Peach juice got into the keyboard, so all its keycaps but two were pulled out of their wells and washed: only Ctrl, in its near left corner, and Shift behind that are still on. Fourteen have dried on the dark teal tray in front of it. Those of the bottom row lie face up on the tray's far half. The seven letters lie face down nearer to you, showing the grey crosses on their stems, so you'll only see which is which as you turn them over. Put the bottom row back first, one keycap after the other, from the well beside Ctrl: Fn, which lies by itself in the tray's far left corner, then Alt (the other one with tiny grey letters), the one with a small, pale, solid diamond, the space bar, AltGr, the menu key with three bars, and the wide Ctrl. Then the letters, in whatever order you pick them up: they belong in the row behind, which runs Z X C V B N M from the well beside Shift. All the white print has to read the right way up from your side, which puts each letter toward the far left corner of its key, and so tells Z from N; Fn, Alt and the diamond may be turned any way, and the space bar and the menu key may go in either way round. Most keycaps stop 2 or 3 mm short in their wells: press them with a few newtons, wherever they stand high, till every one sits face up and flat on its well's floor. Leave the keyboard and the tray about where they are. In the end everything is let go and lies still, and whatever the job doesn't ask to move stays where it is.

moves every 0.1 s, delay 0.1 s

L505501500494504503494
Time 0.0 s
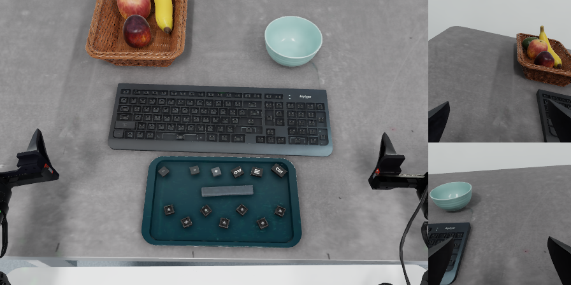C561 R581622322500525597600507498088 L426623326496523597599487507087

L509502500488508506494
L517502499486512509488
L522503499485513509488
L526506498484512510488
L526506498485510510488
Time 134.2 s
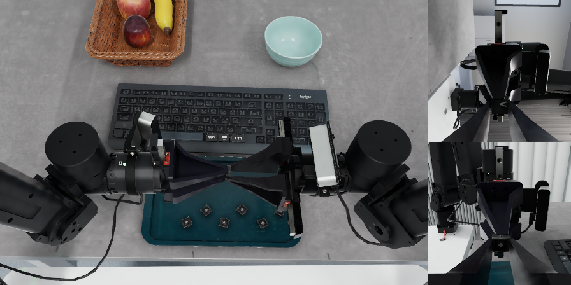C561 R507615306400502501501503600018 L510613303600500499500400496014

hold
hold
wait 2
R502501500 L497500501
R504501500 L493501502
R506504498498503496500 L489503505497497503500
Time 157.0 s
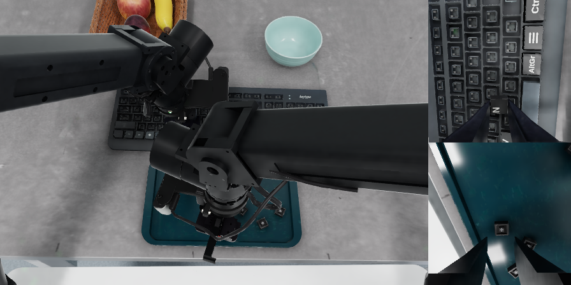C561 R506643299502600501530498595024 L491652345519595524492526404014

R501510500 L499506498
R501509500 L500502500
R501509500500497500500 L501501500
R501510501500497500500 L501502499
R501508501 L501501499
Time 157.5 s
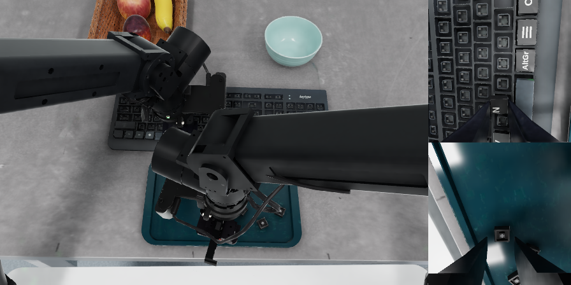C561 R506647299502600501528499596024 L490654344518595524492526404014

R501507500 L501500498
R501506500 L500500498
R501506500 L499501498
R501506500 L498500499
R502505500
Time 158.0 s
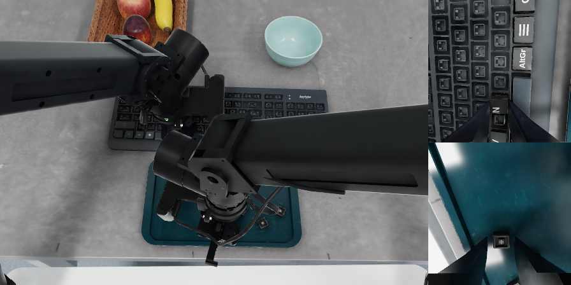C561 R506649299502600501527498596024 L489654344519595525492526404014

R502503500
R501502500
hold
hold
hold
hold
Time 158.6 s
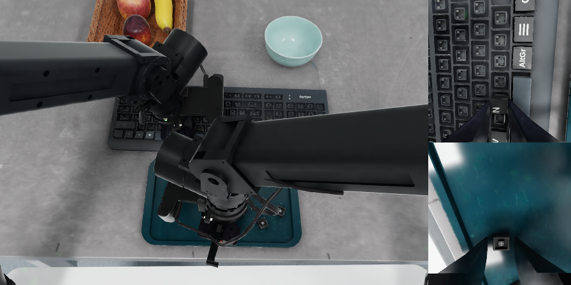C561 R507650299502600501527498596024 L489654344519595524492526404014

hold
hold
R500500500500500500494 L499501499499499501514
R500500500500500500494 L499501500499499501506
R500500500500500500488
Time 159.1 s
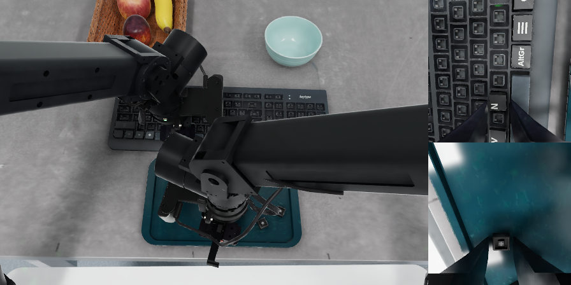C561 R507650299502600501527498596019 L489654344519595524492526404022

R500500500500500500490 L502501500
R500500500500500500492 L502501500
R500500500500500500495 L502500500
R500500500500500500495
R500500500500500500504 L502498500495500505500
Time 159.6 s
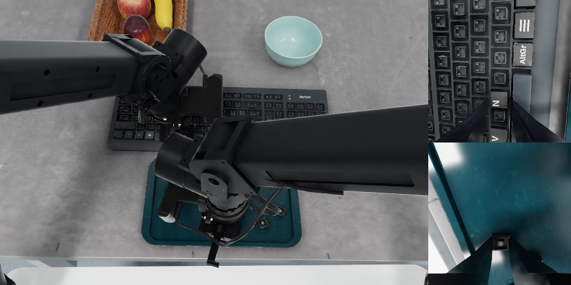C561 R507650300502600501527498596015 L489654344518595524493525404020

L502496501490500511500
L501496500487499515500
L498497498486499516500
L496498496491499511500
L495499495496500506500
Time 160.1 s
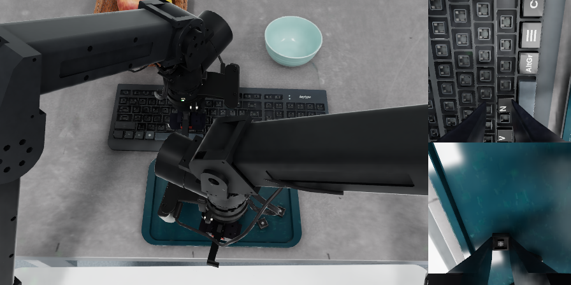C561 R507650300502600501527498596015 L490652344501600506491506401020

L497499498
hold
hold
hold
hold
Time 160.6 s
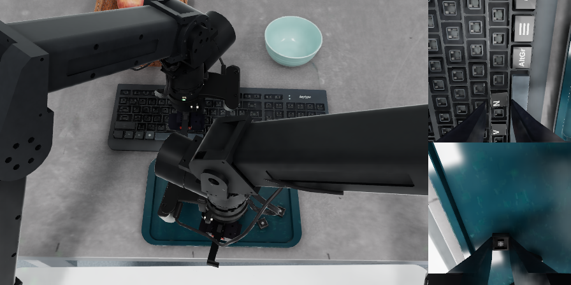C561 R507650300502600501527498596015 L489652343499600505491505401020

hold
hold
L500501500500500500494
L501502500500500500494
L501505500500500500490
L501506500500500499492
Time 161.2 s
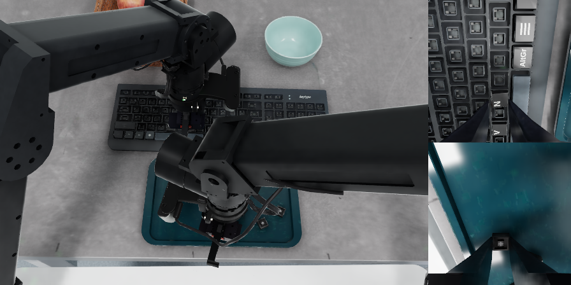C561 R507650300502600501527498596015 L489653343499600506491506401008

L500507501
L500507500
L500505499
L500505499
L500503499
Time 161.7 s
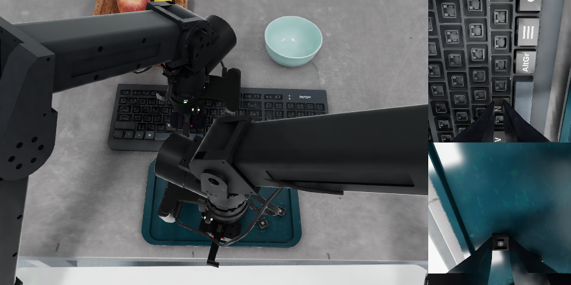C561 R507650300502600501527498596015 L489654343499600506491506401005

L500503499
L500503499
L500503499
L500503499
L500502499
L500502499
R500498500500499502500 L500499498498498499523
R501495500501499503500 L500495498496497497523
R501492500501499507500 L500490495492493493513
R499490501502499511500 L500484493489489490500
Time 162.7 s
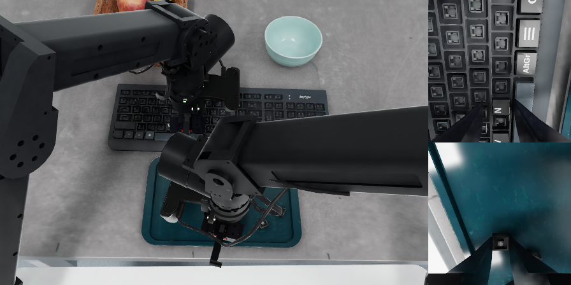C561 R508649300497600503526498597015 L490654342505600500496500400027

R498488501502498514500 L500480489487488488500
R497486500502497516500 L501477488487487488500
R497485501502497517500 L502477486487487487500
R497484501502497518500 L503478484487487487500
R497483502502497518500 L503479484487487487500
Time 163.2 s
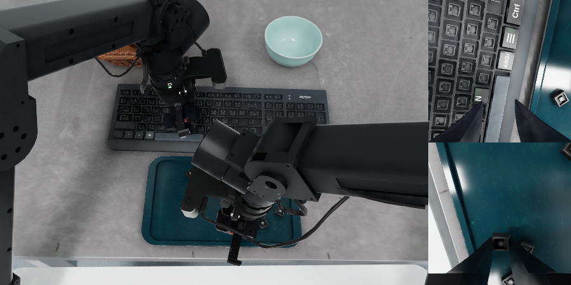C561 R509644300476597505524501597015 L491646337524596484512481403027

R497483502502496518500 L502479483487487488500
R497483502502496517500 L502480483487487488500
R497483502502496517500 L503480483486488488500
R497482502502497518500 L503481483486488487500
R497482501502497518500 L503481482487487487500
